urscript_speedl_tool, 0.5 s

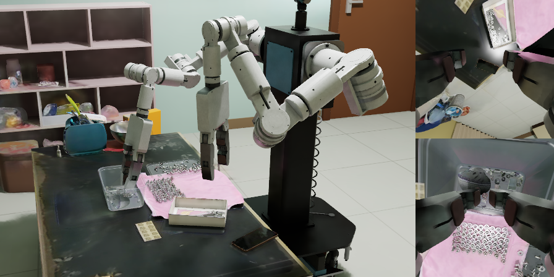R -321 844 1761, -22 95 -22, -44 10 89, 31. L 27 642 1465, 4 100 3, 46 -5 89, 102. Camera 887, 0 34 94, 100 0 0

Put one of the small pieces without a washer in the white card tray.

speedl(in_tool([0.035, 0.096, -0.174, -0.09, -0.06, 0.75]), a=5) # right
rq_move(3) # right
speedl(in_tool([0.236, 0.163, 0.032, 0.06, 0.02, 0.25]), a=5) # left
rq_move(0) # left
